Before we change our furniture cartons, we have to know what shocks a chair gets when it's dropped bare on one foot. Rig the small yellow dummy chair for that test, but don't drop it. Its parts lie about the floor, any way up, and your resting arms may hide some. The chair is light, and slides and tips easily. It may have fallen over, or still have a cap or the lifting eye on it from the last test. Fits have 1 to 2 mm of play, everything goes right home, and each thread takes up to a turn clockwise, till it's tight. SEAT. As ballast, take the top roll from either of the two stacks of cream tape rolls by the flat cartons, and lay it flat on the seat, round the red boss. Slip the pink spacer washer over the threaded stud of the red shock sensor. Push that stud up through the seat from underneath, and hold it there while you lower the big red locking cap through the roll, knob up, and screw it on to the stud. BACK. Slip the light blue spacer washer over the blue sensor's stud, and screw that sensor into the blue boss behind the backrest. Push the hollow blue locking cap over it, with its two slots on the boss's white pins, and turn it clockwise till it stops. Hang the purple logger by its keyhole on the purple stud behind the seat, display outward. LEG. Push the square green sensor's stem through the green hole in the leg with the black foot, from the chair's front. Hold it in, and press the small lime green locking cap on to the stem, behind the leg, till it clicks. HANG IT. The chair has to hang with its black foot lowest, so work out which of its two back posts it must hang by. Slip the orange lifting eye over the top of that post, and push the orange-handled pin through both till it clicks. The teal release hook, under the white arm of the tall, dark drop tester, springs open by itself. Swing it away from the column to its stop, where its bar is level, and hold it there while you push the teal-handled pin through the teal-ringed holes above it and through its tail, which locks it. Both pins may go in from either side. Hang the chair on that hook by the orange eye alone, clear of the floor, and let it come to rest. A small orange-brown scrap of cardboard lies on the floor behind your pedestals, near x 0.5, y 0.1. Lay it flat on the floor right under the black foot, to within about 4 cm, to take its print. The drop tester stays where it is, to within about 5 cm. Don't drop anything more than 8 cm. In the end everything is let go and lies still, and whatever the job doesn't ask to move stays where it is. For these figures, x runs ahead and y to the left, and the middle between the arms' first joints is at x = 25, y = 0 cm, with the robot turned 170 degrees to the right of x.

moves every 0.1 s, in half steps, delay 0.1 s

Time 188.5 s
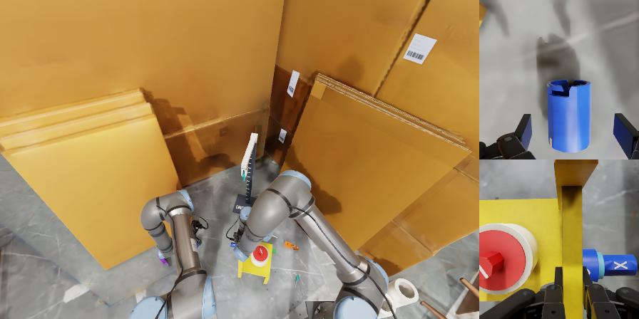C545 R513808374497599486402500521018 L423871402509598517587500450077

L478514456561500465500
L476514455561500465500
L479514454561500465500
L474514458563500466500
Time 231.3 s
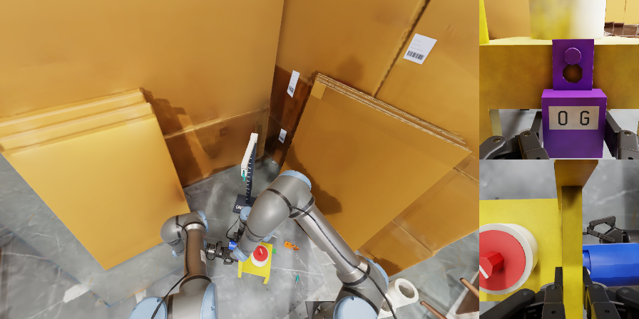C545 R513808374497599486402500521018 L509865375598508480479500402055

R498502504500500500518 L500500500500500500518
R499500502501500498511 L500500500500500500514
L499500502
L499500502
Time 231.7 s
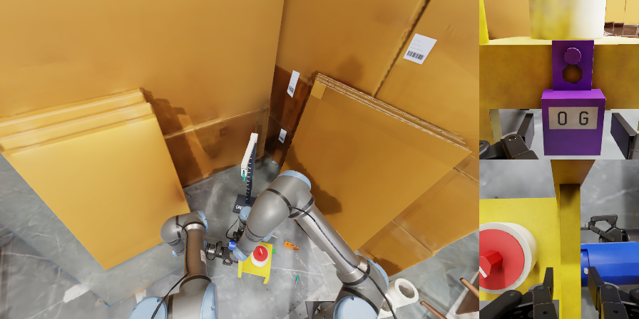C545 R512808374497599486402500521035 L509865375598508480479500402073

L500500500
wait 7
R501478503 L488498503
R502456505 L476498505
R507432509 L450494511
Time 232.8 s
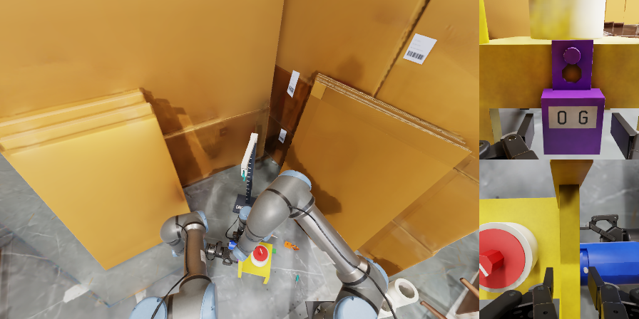C545 R512806374498599486402501521035 L508865375598508479479499402073

R511426509 L431492518
R548462495502504501500 L430492522
R585506480503506499500 L441494520
R619548466503508499500 L468496514
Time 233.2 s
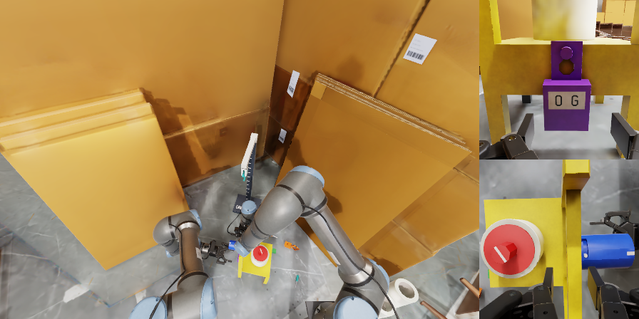C545 R520797374497599488403500523035 L496864377598508479479499402073

R627562463503508497500 L484496511
R633570459505508498500 L497498507
R630570460505508498500 L497498507
R626576460503508497500 L497498507
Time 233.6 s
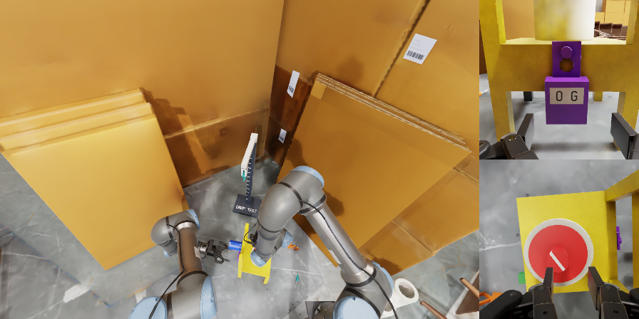C545 R540807368498600491404500527035 L495864378598508479479499402073

R624580460503508497500 L498498506
R619588462503508497500 L498498506
R617590461503508497500
R611598465503506497500
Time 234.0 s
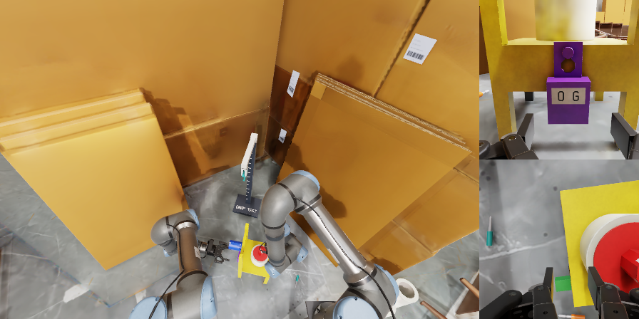C545 R562821362498600493405501532035 L494864378598508479479500402073

R608600466504506500500
R604608466504506500500
R602610465503506499500
R599612467503506497500
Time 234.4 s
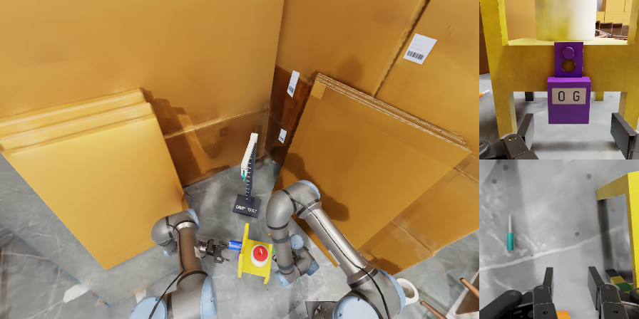C545 R581840356499600496407500536035 L494864378598508479479500402073

R601610467503506497500
R599610467503506499505
R599608467503506499505
R577584472503506499505
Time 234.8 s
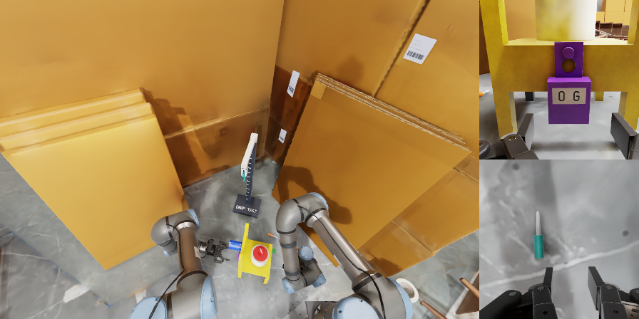C545 R599860351500600499408500539038 L494864378598508479479500402073

R555562478
R524530489
R512514492
R502502494
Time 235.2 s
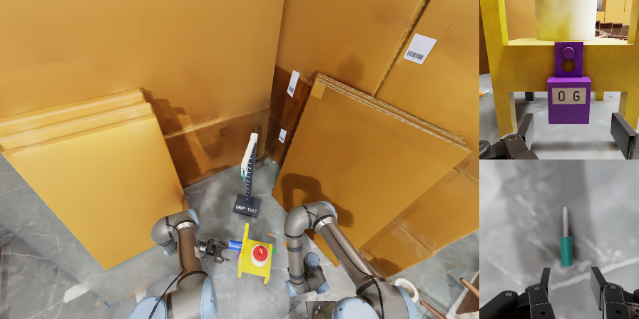C545 R608870348500600500409500541041 L494864378598508479479500402073

R502502494
R502502496
R502502496
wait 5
R501518498
R499536497500498500500
R500554496
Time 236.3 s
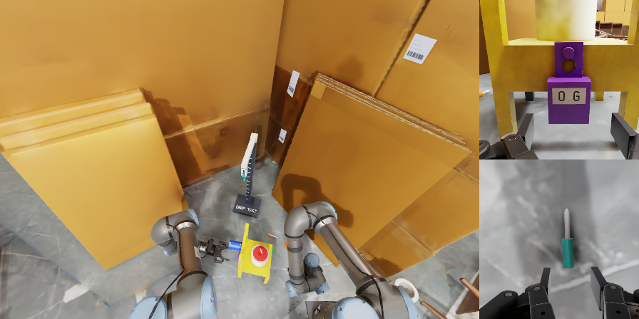C545 R608872347500600500409500541041 L494864378598508479479500402073

R499558497500496500500
R499554497
R499548497
R498540499
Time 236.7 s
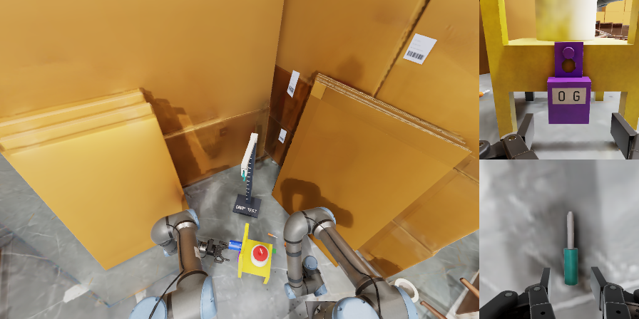C545 R608883347500600500408500540041 L494864378598508479479500402073

R500536500
R500520500
R500508500
hold
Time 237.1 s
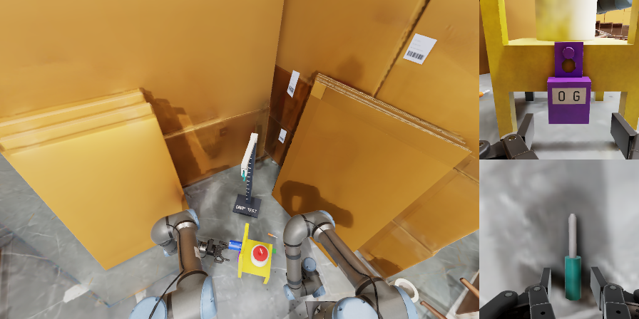C545 R608888347500600500408500540041 L494864378598508479479500402073

hold
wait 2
R500500500500500500460
R500500500500500500460
R500500500500500500461
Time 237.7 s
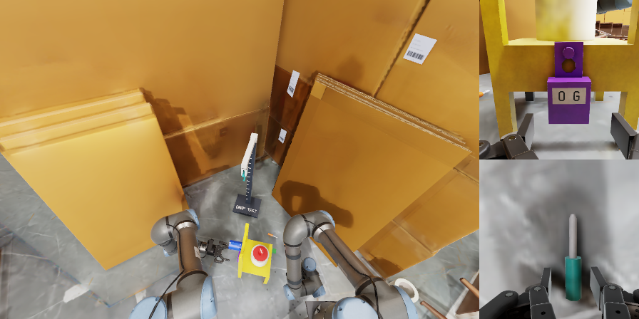C545 R609888347500600500408500540033 L494864378598508479479500402073

R500500500500500500475
R500500500500500500485
R500500500500500500485
R500500500500500500485
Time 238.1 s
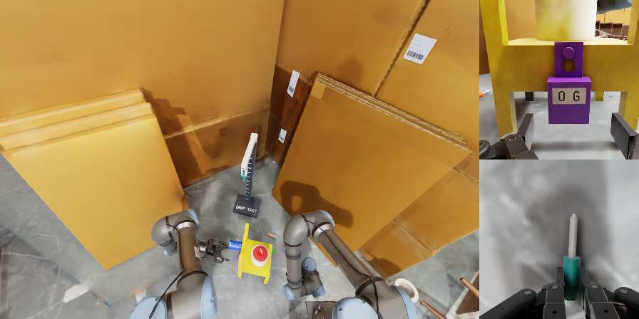C545 R608888347500600500408500540016 L494864378598508479479500402073

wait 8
R500476500 L502482510
R500452500 L502464520
R491414511504504502490 L506422542501498503492
R482398521505508504490 L507394555500498504492
R463380541512516507490 L510372568500496504486
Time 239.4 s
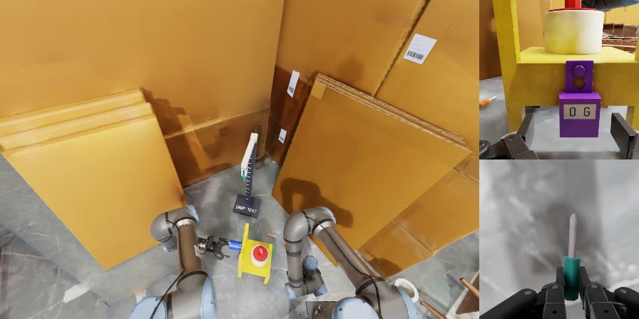C545 R608878347500600500409500541016 L495855384598509480480500402069

R448374554518522510490 L509374569500496504493
R437370565523526512490 L510374568500496504488
R439370565523526512490 L508374567502498505494
R438370567523526512490 L508374567500498504488
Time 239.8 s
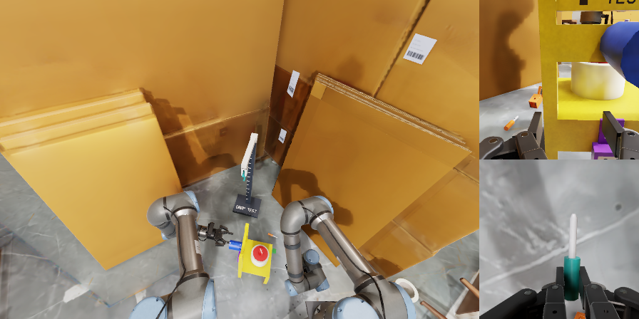C545 R599855357495599512416489553016 L496831397598512483482500402056

R439370565523526512490 L510374568500498504494
R437370565522528514490 L509372569500498504488
R439370565522528514490 L510372568500498504494
R438368567523528512490 L510372568500496504488
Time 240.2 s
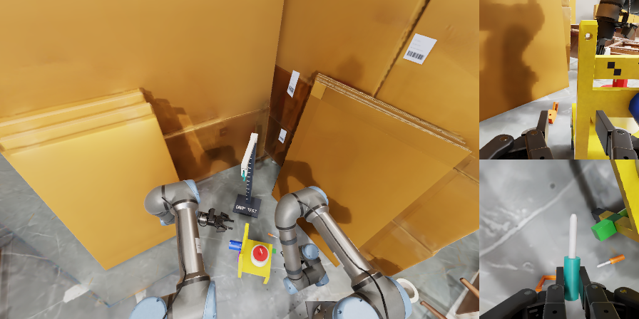C545 R588831369490596528427474564016 L497808410597515484484500401044

R439368565523526512490 L510374568500496504494
R437368565521526511490 L510374568500496504488
R439370565521526511490 L508374567500498504494
R439370565523526512490 L511374566500498504488
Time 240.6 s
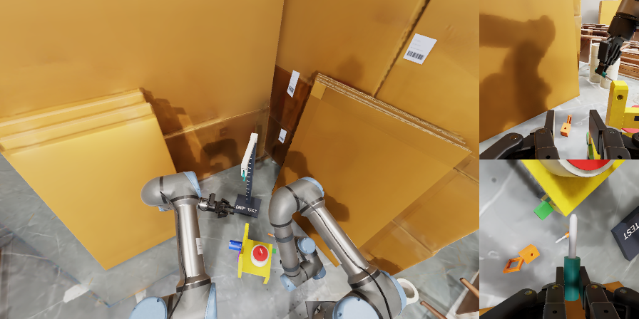C545 R577807381489590543442460570016 L498785423597518486486500401032

R440370563523526512490 L510374568500498504494
R438368563522526514490 L509372569500498504488
R438368563520528513490 L509372571500496504494
R440368563522528514490 L509372571502496505488
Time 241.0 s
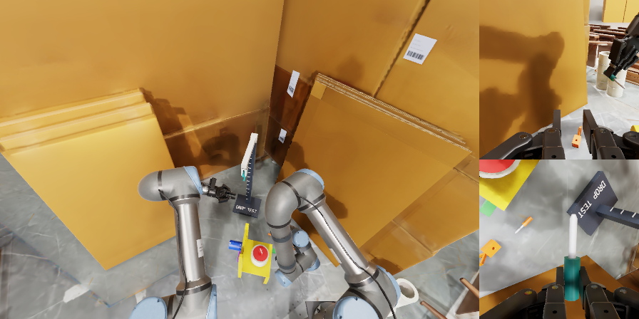C545 R564780394491581558460444572015 L500758437597522488488500401017

R440368563523526512490 L509372569502496505494
R440368563523526512490 L509374569502498505489
R440368563521526511490 L510376568500498504494
R439368565523528512490 L508402553501498503492
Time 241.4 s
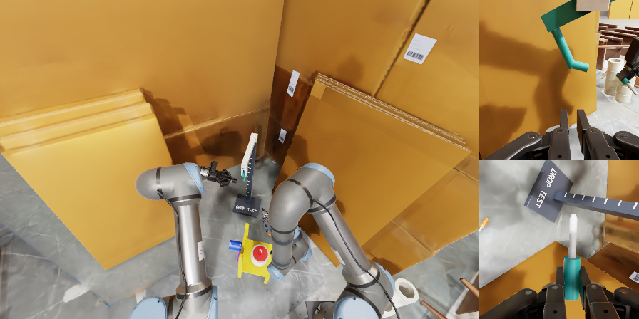C545 R555759405496572569475433569015 L501738448596525490490500401008

R440368563523526512490 L506428537
R438368563522526514490 L504468517
R438368563522526514490 L503486508
R438368563522528514490
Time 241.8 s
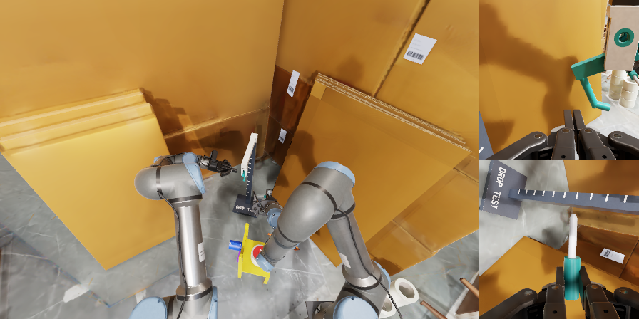C545 R543731418505560580494421561015 L502726454596525491491501400003

R441370562523526512490
R453396547518520510490
R465424535512514507490
R482464516506508502490
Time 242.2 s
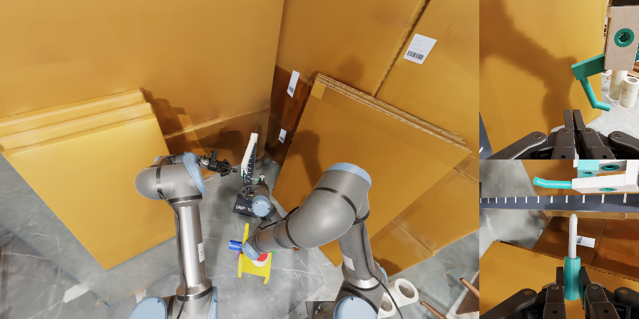C545 R534713427512552585506414551015 L502726454596525491491501400003

R491484507
hold
hold
hold
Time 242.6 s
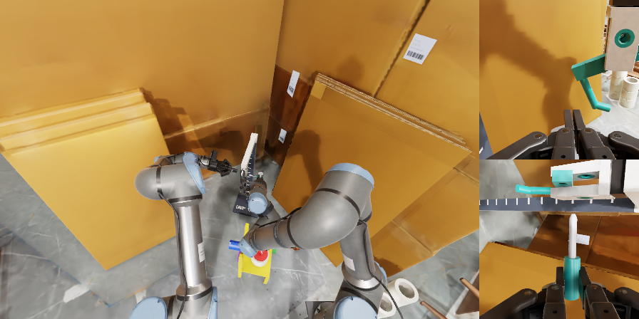C545 R533710428514550585508414550015 L502726454596525491491501400003

R499500506 L520506498
R501500513 L538512497
R500500520 L564520493
R501502522 L571524491
R501502522 L567526485
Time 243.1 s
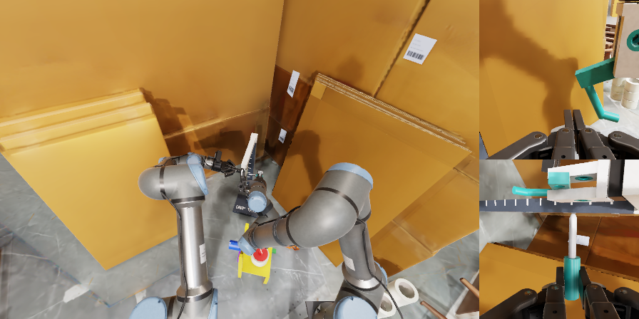C545 R533710431514550585508414550015 L510727454596525491491501400003

R503502523502500501490 L556524481
R502500520 L527520468
R502500520 L506518461
R501500513 L488514456
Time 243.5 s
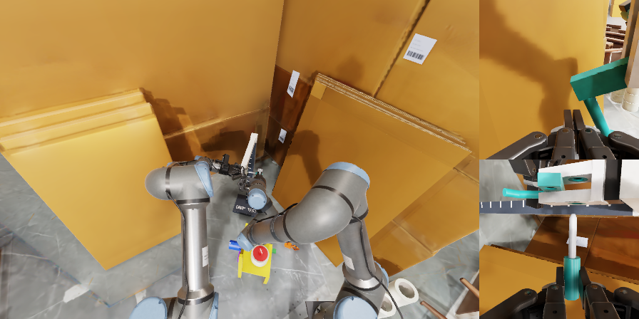C545 R533710434513550586509413549015 L519731450596525491490501400003

R502500505 L486514457
L486510457
L486506457
L486500457
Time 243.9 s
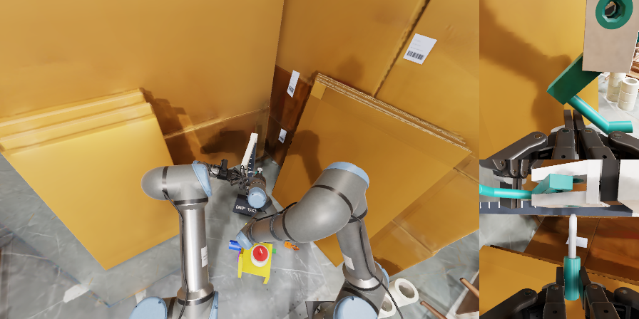C545 R532710436513550586509413549015 L517733442596525491490501400003

L487496455
L486492461
L488492467
L491494475
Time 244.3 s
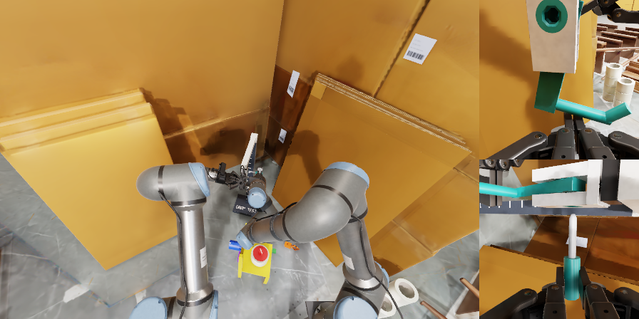C545 R533710436513550586509413549015 L514732435596525491490501400003

L494496478
L495498487
L496498494
hold
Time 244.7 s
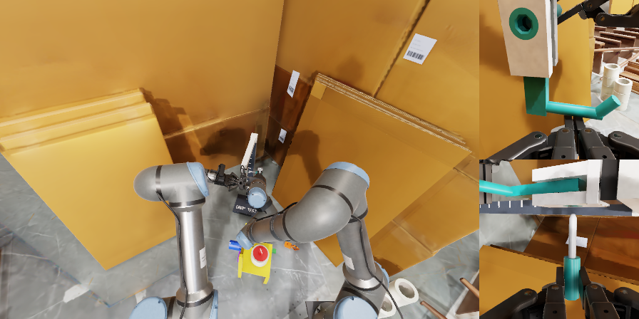C545 R533710436514550586509413549015 L514731432596525491490501400003

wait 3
R496500500
R491500501501500503490
R491500501
R492500499
R496502498
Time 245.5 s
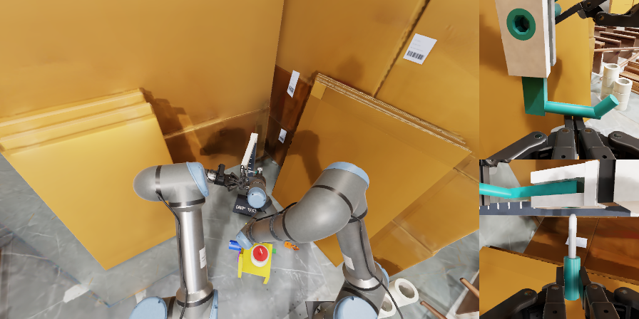C545 R532710436513549586509413549015 L513731432596525491491501400003

R496502498
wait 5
R496502500
R494502499
R491500501
R492500503
R489500504
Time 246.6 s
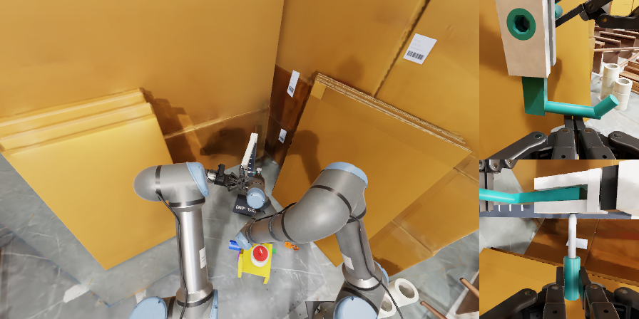C545 R531710435513549586510413549015 L513731432596525491491501400003

R489500504
R488500502
R488500502
R488500503
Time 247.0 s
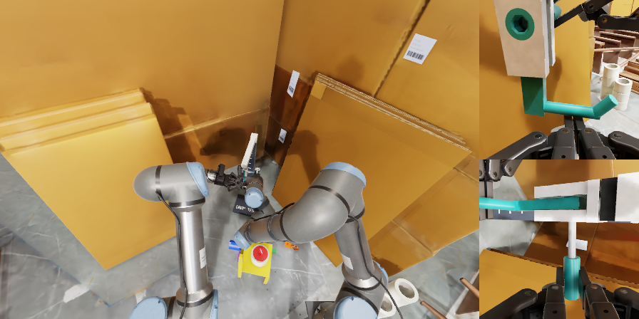C545 R529710436513549586510413548015 L513731432596525491491501400003

R489500504
R489500504
R489500504
R488500503
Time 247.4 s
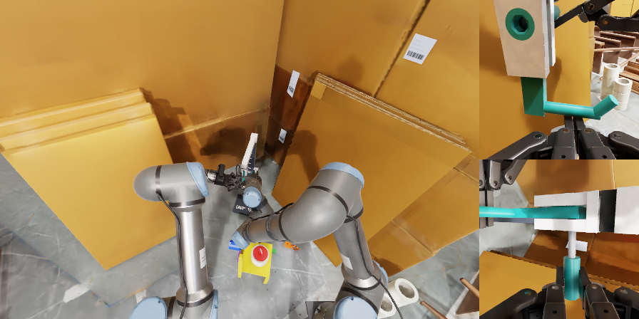C545 R527710437513549586510413549015 L513731432596525491491501400003

R488500503
R488500502
R489500504
R489500504
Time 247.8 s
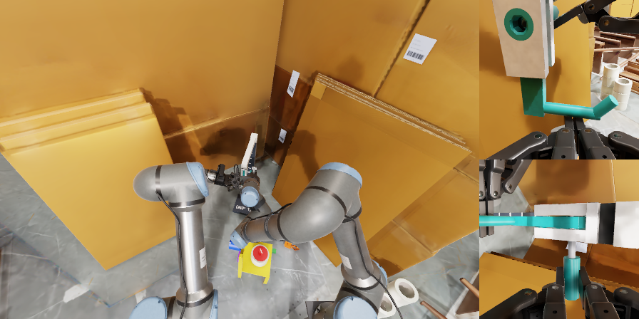C545 R525710437513549586510413549015 L513731432596525491491501400003

R489500504
R488500502
R488500502
R488500503
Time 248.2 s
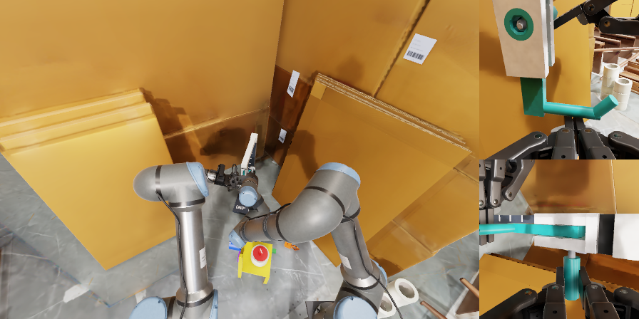C545 R523710438513549586510413549015 L513731432596525491491501400003

R489500504
R489500504
R489500504
R490500502
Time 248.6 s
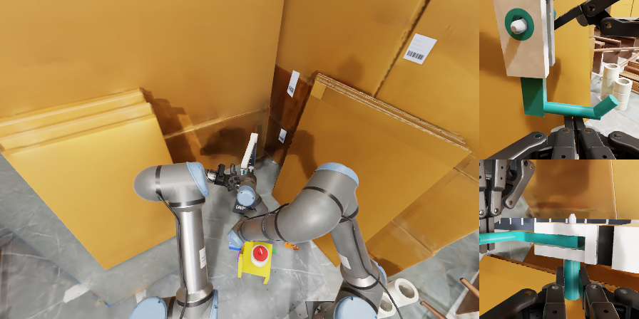C545 R521710438513549586510413549015 L513731432596525491491501400003

R493500501
R495500502
R495500502
R496500500
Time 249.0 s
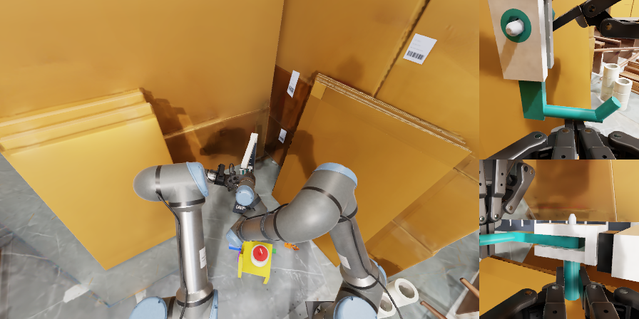C545 R520710439513549586510413549015 L513731432596525491491501400003

hold
hold
hold
R497500501501500498522
R497500501501500498522
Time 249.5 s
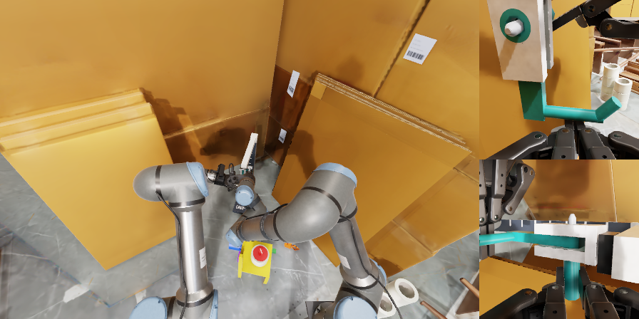C545 R519710439513549586510413548015 L513731432596525491491501400003

R497500501500500500522
R500500500500500500513
hold
hold
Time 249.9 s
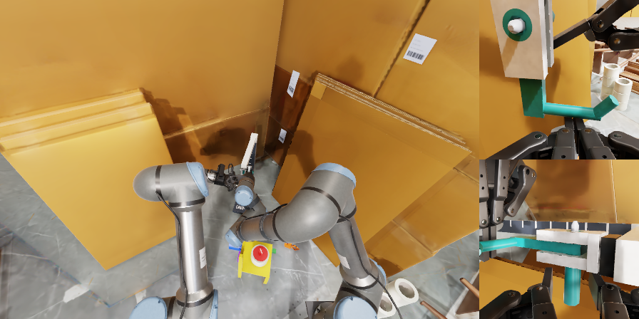C545 R519710439513549586509413548037 L513731432596525491491501400003

hold
hold
hold
hold
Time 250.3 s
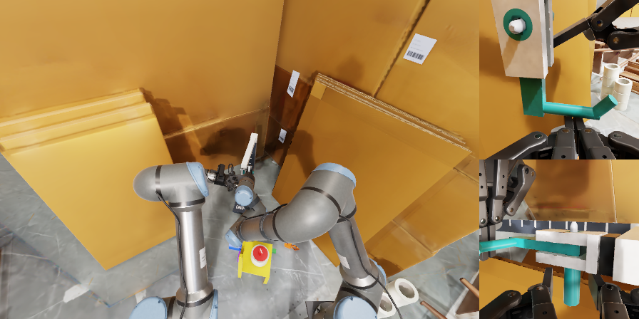C545 R519710439513549586509413548037 L513731432596525491491501400003

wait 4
R498488480 L482500501
R494476458 L462500503
R493468436499502502500 L434500506
R493468430498504506500 L421500507
R522520440492518523500 L434526472501502503514
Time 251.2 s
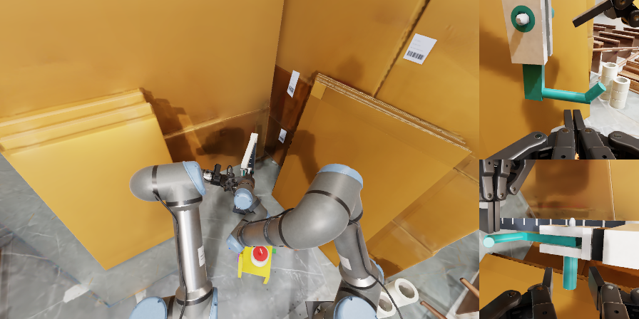C545 R518706431514549586510413548037 L506731432596525491490500400003

R547572457489530541500 L458550436501504503506
R571620472483544554500 L481576398500506500513
R576630474483546556500 L486580390
R580634476482550557500 L491586383500504500514
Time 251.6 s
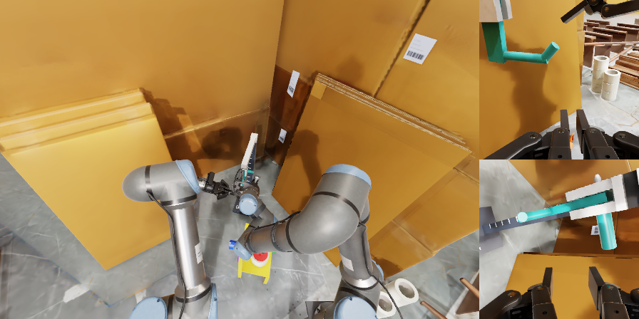C545 R527719423516559579541423549037 L498741420596526488488501401013

R580634476484550558500 L492588381497504501509
R577632477484552558500 L491588383498506499516
R578634475483554556500 L492588381498504499509
R578634475483558556500 L492588381500504500515
